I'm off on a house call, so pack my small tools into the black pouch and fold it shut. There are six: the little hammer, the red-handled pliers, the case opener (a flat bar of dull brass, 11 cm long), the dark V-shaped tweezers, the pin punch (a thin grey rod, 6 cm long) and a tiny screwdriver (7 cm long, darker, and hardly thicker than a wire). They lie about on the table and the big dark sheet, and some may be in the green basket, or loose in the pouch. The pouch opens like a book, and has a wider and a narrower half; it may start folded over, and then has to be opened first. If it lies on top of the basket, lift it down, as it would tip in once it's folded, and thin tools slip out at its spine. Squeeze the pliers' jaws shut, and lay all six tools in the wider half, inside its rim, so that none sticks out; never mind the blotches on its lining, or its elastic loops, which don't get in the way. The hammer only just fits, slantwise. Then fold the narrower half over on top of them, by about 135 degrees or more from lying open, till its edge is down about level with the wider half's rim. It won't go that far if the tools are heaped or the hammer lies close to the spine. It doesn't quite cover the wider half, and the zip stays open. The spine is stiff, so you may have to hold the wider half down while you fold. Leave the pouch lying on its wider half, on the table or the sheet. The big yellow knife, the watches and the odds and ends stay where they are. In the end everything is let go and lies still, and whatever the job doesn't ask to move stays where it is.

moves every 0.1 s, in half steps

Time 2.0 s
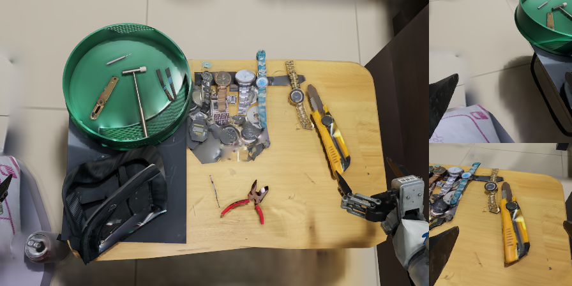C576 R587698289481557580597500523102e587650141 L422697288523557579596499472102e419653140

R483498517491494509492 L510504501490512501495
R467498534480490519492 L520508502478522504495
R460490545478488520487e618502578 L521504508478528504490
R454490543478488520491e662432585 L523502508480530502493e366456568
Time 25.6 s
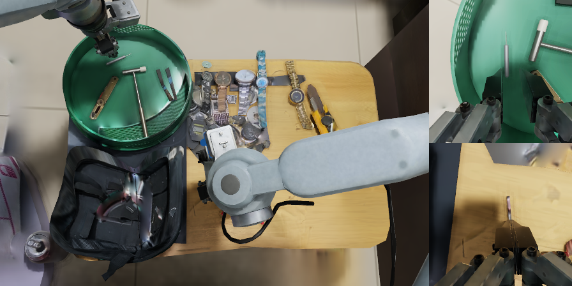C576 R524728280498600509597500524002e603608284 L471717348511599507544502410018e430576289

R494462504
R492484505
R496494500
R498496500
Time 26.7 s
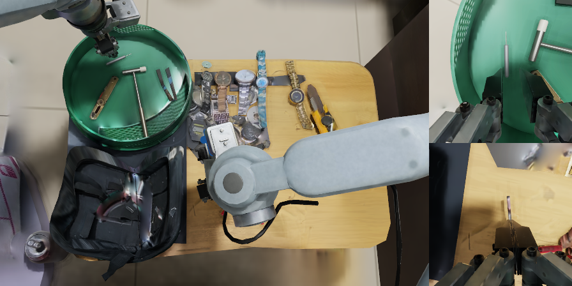C576 R523723280497599510597500525002e604605283 L471717348511599507544502410018e430576289

R500434498
R474414494502496504499
R453412486502494506499e498478498
R437444483502494506499e472504520
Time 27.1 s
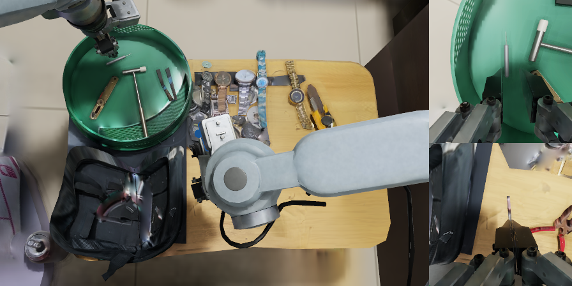C576 R518708278495599510596502526002e604599282 L471717348511599507544502410018e430576289

R427478482502496506499
R428494476500496504499
R429498480
R429500480500496504499e437542533
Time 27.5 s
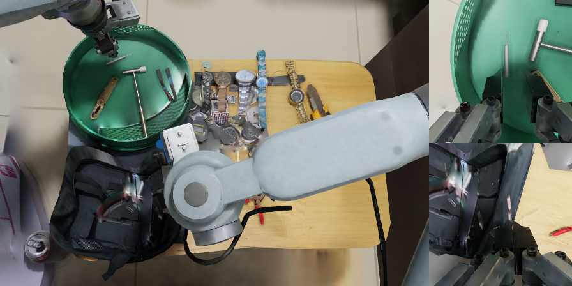C576 R503706274492599510596505529002e592602290 L471717348511599507544502410018e430576289

R429502480e441548529
R455502486
R455502486500498502499
R443502485500498502499
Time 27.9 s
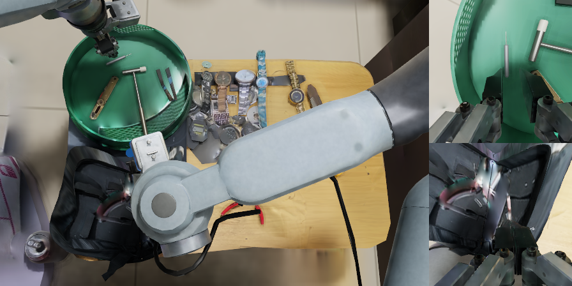C576 R492706271490599510595506531002e582608294 L471717348511599507544502410018e430576289

R428502478500496504499
R457500489e463526509
R457502487500498502499e463530507
R441506483
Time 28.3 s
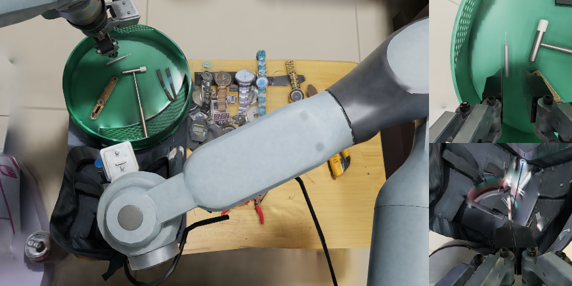C576 R481706267488599510594508532002e571613297 L471717348511599507544502410018e430576289

R427506480500498504499
R439528485500498504499
R451548490500498504499
R463554489498498502499
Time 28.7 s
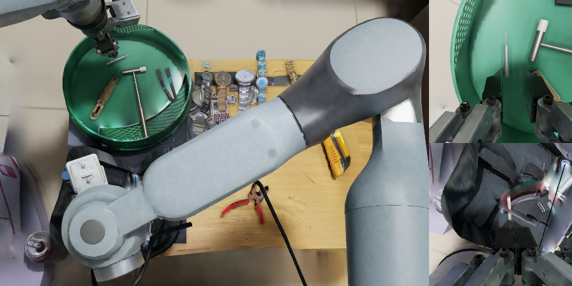C576 R469712265485598510593511534002e559618298 L471717348511599507544502410018e430576289

R479534492
R490532499
R496536502
R498538498500498500499
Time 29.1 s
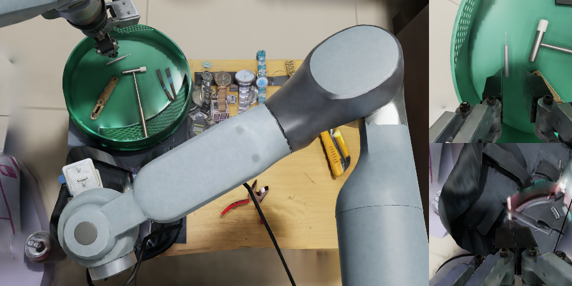C576 R467718264484598510593512535002e556622297 L471717348511599507544502410018e430576289

R498530498
R500524498
R498520500
R498518500
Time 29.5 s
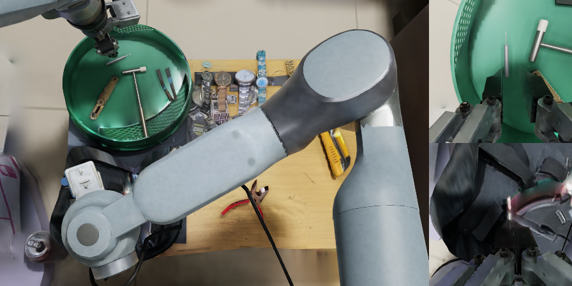C576 R467723265484598510593512535002e556624297 L471717348511599507544502410018e430576289

R498516498
R498516498
R498516498
R498514500
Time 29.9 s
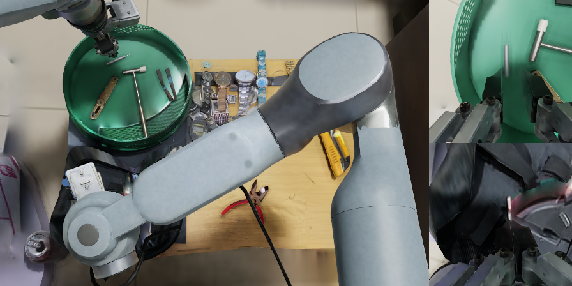C576 R467725265484598510593512535002e555625297 L471717348511599507544502410018e430576289

R498508498
hold
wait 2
R500502500500500502514
R500502500500500502509
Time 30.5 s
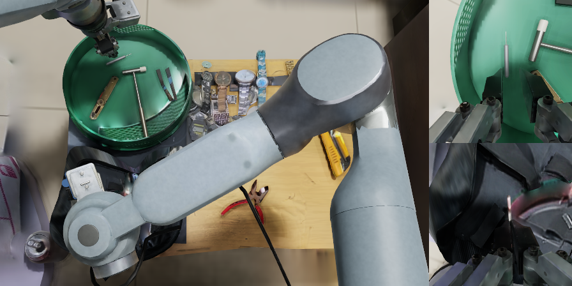C576 R466726265483598510593512536007e555626297 L471717348511599507544502410018e430576289

R502502500500500500506
hold
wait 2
L500524504
L498546506500498500500
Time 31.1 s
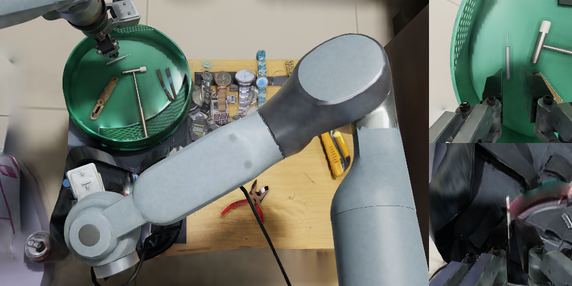C576 R466726265483598510593512536010e556625297 L471720349512599508544502410018e431578290

R504470498498506500500 L498546502
R506440496496510500500 L502534502
R504424500498510500505 L504528506e495528508
R522434502498512500530 L502520504e492524505
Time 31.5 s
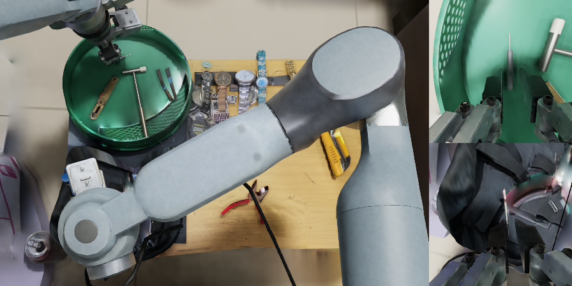C576 R469716264485599509595512529017e558622297 L472727349511599507544502410018e431584292

R540442503496514500529 L502512502
R552446504496516498518 L502506504
R558466505496516498530 L500504502
R566486505496514498527
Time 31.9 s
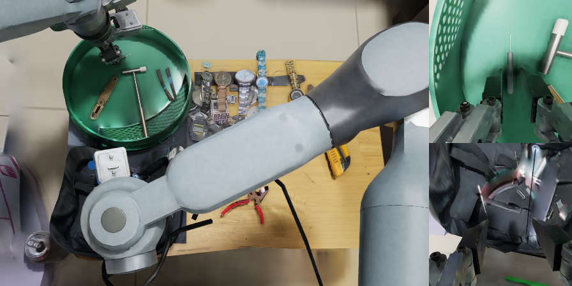C576 R480708264488599507598511517054e569618297 L472728349512599507545501410018e430586292

R574496506496514498518
R550496502498510498505
R550498500498510498525
R562498503496512498525
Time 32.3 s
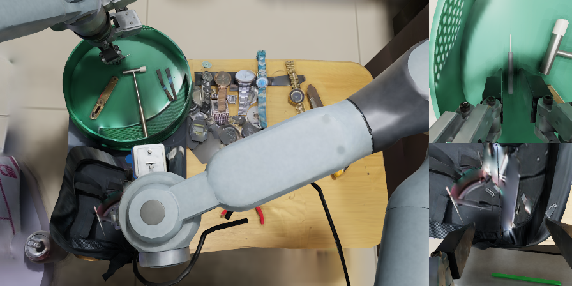C576 R492707265490599506599510508079e581617294 L472728349512599507545501410018e430586292

R574500506496516498517
R548498502498510498500
R550498502498510498500
R564498505496514498500
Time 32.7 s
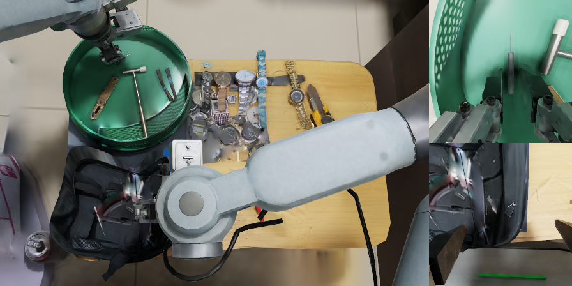C576 R504707266492600505600508499089e594615288 L472728349512599507544502410018e430586292

R574498506496516496500
R548498502498508498500
R548498502498508498500
R562500503498514498500
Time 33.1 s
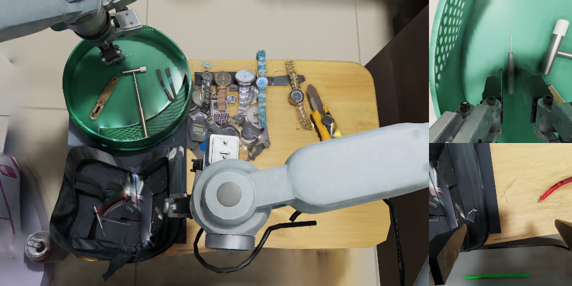C576 R516707267494600503599506490089e606613281 L472728349512599507544502410018e430586292

R574500506496516496500
R548498502498510498500
R548502504498510498500
R562506503498514498500
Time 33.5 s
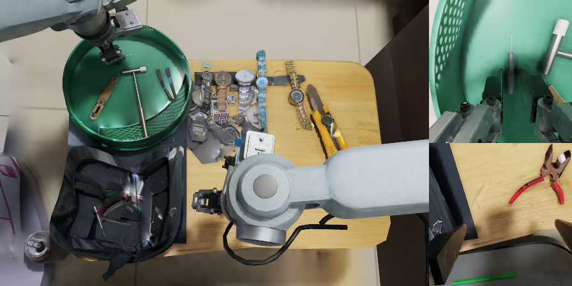C576 R528708267496600502598504481089e617612271 L472728349512599507544502410018e430586292

R568508507498516496500
R546504502498510498500e533484459
R526518502498508498500e516492481
R518528501498508498500
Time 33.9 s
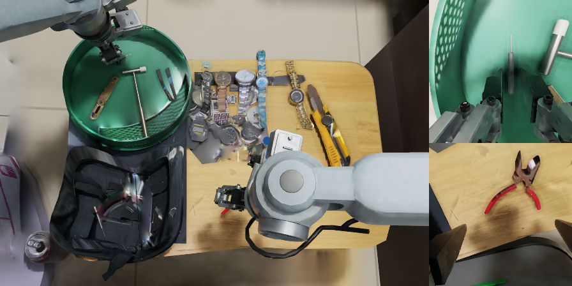C576 R536710268498600501597502474089e624610263 L472728349512599507544502410018e430586292

R516530501498508498500
R512526501500506498500
R510522501500506498500
R508518501
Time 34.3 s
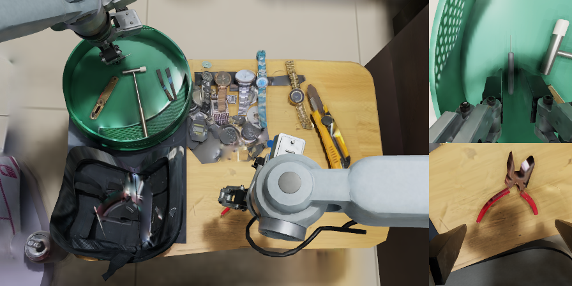C576 R538715268499600501595501470089e624612263 L472728349512599507544502410018e430586292

R506514502498504500500
R506512502
R506512500500504500500e498492504
R506512500e496492506
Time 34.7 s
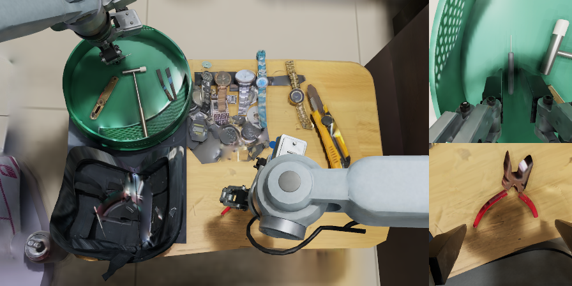C576 R539718268499600500595501468089e625612263 L472728349512599507544502410018e430586292

R508508503500502498500
R504504504
R502502504
hold
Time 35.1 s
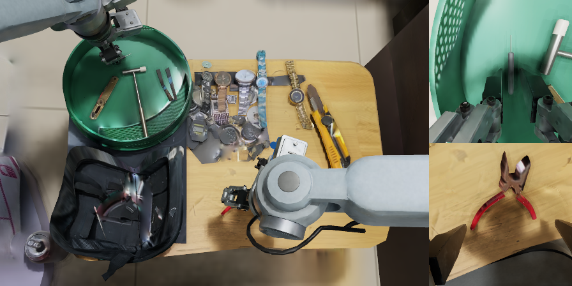C576 R540719268500600500594500467089e624612263 L472728349512599507544502410018e430586292

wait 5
L500502500
L500504500
L500504500
L500504498
L500504496
L500504496
L498504496
L498504496
L500504496
L500504496
L498504496
L498504496
L500504496
L500504496
L498504496
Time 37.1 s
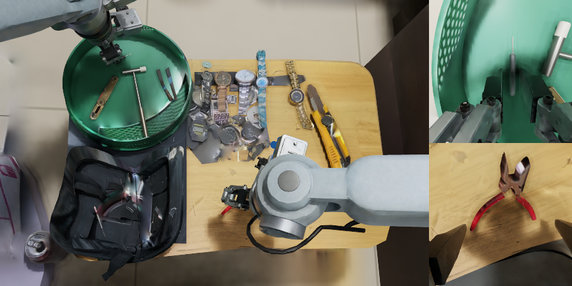C576 R540719268500600500594500467089e624612263 L472728350512599508545502410018e430586292

L498504496498500500491
L500504496498500500491
L498504498500500500494
L496502500
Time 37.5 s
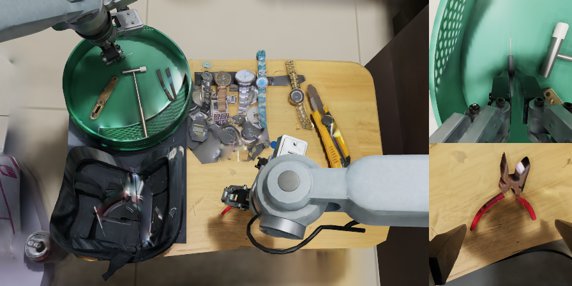C576 R540719268500600500594500467089e624612263 L472728349512599507544501410008e431586292

L496502498
L496502500
L496502500
L496502500500498500493
L496502498500498500493
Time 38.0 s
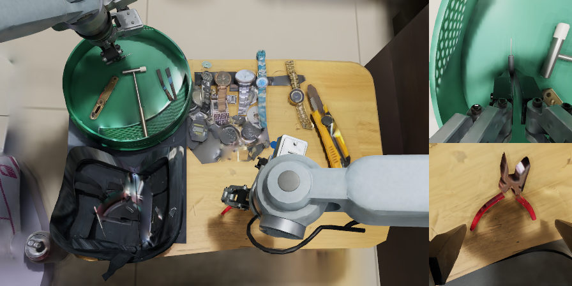C576 R540719268500600500594500467089e624612263 L472728350512599508545502411006e430586292

L496502498
L496502496
L496502496
L494470496498508502496
L493440493500518504496
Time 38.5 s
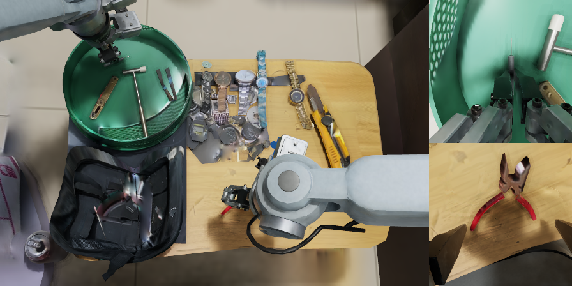C576 R540719268500600500594500467089e624612263 L471726348511599506541501409005e430584292

L496420494502528504496
L499420484502536504496
L495440461500536506496e484448475
L492454443500536506496e472456472
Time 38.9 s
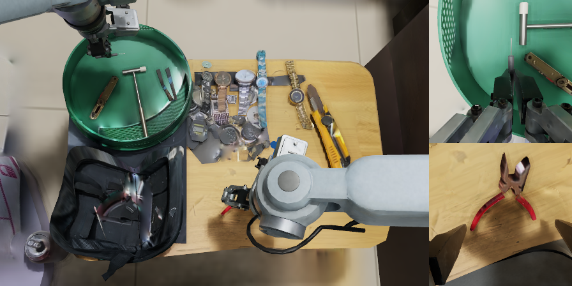C576 R540719268500600500594500467089e624612263 L469713343507600505516504401005e430573287

L500474428498536504496
L500486424496538504496
L498492452496522502496
L496494454498522502496e471492488
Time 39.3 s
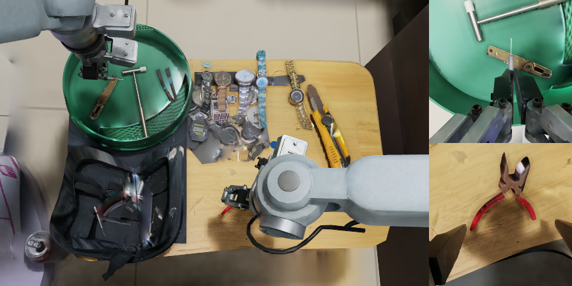C576 R540719268500600500594500467089e624612263 L468712331506600502493503400005e428567284

L495492441500532504496e465490483
L504494450496520502496
L504492450496522502496
L495492441498532502496
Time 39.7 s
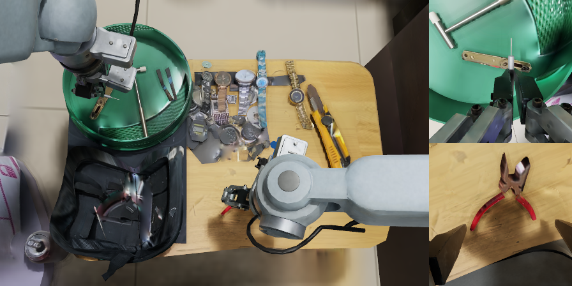C576 R540719268500600500594500467089e624612263 L468712320504600500474501404005e424566282

L494494423496538504496e479482482
L492494423496538504496e477488484
L502492452496520500496
L500492454498520502496
